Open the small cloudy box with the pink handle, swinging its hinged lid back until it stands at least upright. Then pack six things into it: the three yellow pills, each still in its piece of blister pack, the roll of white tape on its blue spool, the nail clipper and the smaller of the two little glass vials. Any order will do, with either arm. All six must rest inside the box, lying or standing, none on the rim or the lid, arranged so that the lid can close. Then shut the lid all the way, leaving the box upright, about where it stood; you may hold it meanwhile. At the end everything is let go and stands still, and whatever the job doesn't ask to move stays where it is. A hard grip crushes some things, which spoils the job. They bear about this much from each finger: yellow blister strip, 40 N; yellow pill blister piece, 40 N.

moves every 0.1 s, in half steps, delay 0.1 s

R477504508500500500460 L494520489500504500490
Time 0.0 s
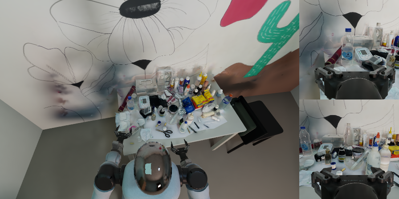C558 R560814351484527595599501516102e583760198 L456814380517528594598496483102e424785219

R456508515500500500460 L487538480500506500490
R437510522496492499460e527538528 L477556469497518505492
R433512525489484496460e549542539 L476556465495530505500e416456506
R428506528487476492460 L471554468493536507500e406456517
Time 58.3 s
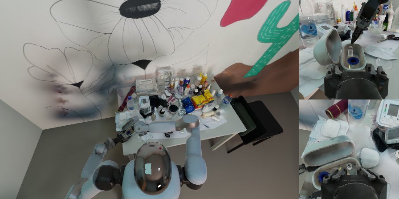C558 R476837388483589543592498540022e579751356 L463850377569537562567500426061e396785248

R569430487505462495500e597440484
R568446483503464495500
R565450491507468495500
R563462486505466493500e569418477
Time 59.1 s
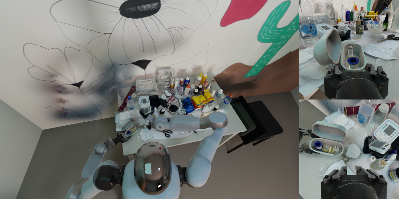C558 R501818383468588536558489580022e611724346 L463850377569537562567500426061e396785248

R569484489507464493500
R570490485505464493500
R569494487503466493500e533430454
R565496489505466493500e522424460
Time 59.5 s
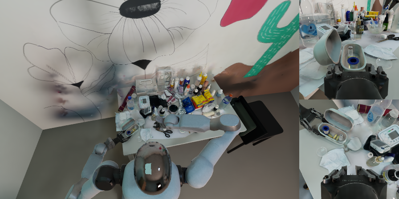C558 R514816379463588529534484593022e621712337 L463850377569537562567500426061e396785248

R567494491507464493500
R567498487505464493500
R563498490505464493500e515452465
R562498492505464493500e509456468
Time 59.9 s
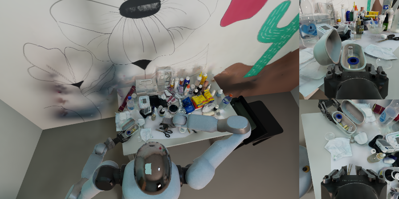C558 R527815376459589521507479598022e626701329 L463850377569537562567500426061e396785248

R564500496505464493500
R564502496505464493500
R562500496505466493500
R560500494505466493500
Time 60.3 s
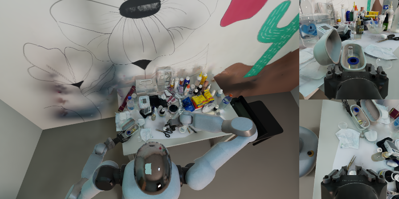C558 R539816374459590513479477595022e628695324 L463850377569537562567500426061e396785248

R560500494505464493500
R560502494505464495500e520506474
R559502499505464495500e520510474
R558502497505466495500
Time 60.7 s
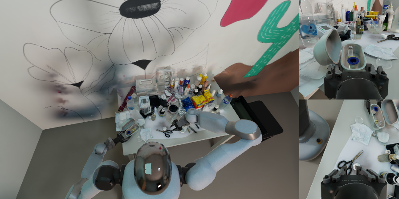C558 R550816372460592505453475584022e631694319 L463850377569537562567500426061e396785248

R558502497505464493500
R558502497505464493500
R559502501505464493500
R559504501503464495500
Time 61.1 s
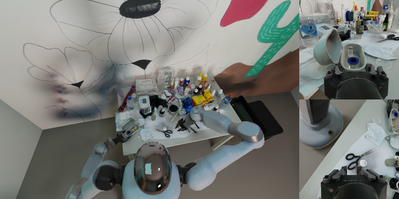C558 R562817371464593498431475568022e633695316 L463850377569537562567500426061e396785248

R559504501505464495500e514518486
R561506502505464493500e518522485
R557506499503464495500
R555506503505464495500
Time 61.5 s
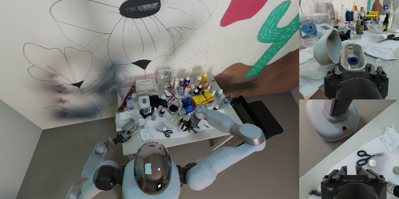C558 R574818370470595491414477545022e635697314 L463850377569537562567500426061e396785248

R556506505505466495500
R556506507503464495500
R558506509503464495500
R584502507504458487500e356362584
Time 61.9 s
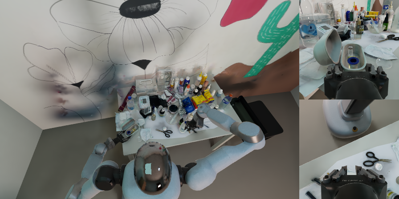C558 R581820371472595488406476525022e633695315 L463850377569537562567500426061e396785248

R601502508504458485500e398420555
R591504512504460487500e450472530
R574508516505464491500
R564512518505464493500
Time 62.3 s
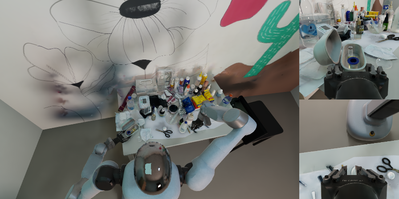C558 R598821374485598485402483491022e614678328 L463850377569537562567500426061e396785248

R560514521503464495500e485508521
R557514527503464495500e469504533
R569516527505464491500
R567518528505466493500
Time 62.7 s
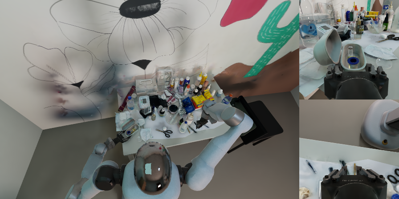C558 R609824378491598485406487468022e612680331 L463850377569537562567500426061e396785248

R563520528503466493500e488520524
R562522531503468493500e490524526
R562522532503468493500
R560526533503470495500
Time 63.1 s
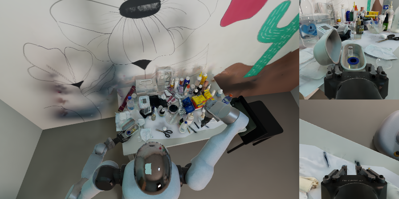C558 R623828385500599487419493442022e611685335 L463850377569537562567500426061e396785248

R560530533503472495500
R557536529501474496500e520548509
R553538526501478494500e525552506
R528526520504488497500
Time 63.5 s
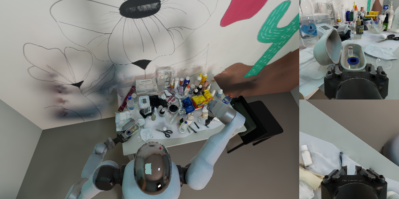C558 R633833391506599489431496427022e612691339 L463850377569537562567500426061e396785248

R518526513502490500500
R522528513502488500500
R524532508500490498500
R517522507500494498500
